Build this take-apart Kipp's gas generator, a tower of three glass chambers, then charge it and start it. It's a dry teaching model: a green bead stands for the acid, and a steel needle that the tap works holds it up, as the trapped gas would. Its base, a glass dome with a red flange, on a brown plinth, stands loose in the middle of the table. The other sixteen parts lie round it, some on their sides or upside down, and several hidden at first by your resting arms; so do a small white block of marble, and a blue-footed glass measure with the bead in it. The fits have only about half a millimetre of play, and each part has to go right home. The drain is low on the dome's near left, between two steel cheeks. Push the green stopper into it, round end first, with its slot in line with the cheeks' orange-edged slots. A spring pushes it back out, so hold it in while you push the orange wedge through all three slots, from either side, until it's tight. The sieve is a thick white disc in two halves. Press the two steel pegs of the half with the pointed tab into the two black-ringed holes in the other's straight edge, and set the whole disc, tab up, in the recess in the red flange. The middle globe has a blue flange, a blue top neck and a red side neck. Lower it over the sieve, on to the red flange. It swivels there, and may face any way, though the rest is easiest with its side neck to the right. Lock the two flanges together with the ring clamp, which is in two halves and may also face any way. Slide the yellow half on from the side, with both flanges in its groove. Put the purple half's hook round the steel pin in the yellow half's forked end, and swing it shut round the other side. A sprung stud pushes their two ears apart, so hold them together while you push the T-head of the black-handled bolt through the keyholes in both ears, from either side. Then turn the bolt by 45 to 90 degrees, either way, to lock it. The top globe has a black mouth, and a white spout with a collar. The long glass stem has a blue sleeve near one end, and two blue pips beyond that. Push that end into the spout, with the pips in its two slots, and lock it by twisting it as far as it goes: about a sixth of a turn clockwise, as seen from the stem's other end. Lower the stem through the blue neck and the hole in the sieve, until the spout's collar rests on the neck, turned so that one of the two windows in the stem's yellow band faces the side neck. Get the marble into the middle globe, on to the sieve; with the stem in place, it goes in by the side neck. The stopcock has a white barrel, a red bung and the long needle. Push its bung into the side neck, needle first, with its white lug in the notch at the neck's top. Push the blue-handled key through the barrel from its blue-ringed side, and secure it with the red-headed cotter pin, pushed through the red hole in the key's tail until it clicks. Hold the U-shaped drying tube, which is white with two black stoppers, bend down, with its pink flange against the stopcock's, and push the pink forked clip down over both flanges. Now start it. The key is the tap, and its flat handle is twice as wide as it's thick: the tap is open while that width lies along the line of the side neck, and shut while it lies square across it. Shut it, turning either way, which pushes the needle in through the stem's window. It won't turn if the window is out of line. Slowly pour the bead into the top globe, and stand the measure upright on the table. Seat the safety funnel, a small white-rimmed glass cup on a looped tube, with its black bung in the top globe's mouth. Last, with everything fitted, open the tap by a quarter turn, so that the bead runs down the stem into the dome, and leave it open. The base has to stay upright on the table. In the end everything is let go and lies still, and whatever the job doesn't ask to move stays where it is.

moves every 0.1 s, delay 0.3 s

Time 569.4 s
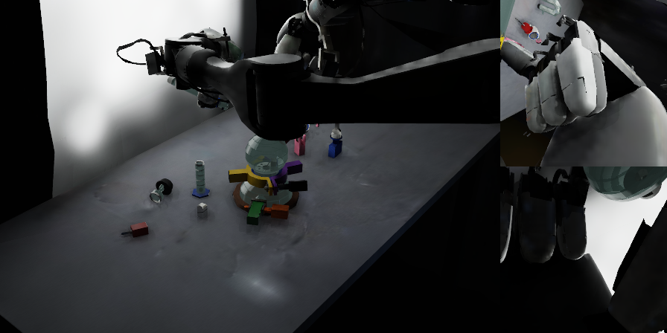C530 R509627556416548476500454411062 L479628540531594512533478592017

R499502499 L496488524505498502490
L495489525504497502490
L497492517503498501490
L500496513503498501490
